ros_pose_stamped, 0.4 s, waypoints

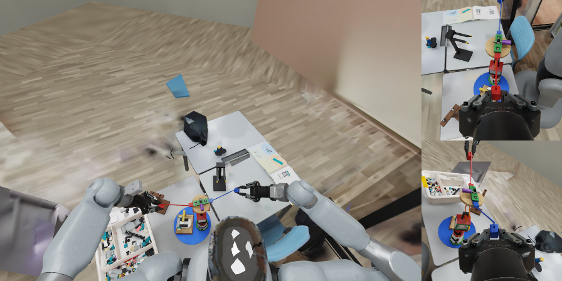R 358 -55 421, 28 76 -59, 91 -3 41, 20. L 258 291 425, 18 -47 -87, -93 -36 0, 20. Camera -56 63 1292, 64 2 -77, 5 -100 1
right_pose: {position: {x: 0.3578, y: -0.0547, z: 0.4208}, orientation: {x: -0.575, y: -0.680, z: -0.428, w: 0.154}}
right_gripper: {position: 0.0197}
left_pose: {position: {x: 0.2578, y: 0.2905, z: 0.4253}, orientation: {x: 0.797, y: -0.545, z: 0.214, w: 0.148}}
left_gripper: {position: 0.0197}

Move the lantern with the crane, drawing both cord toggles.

right_pose: {position: {x: 0.3430, y: -0.0584, z: 0.4021}, orientation: {x: -0.606, y: -0.652, z: -0.435, w: 0.133}}
right_gripper: {position: 0.0000}
left_pose: {position: {x: 0.2764, y: 0.2942, z: 0.4052}, orientation: {x: 0.773, y: -0.580, z: 0.205, w: 0.158}}
left_gripper: {position: 0.0000}
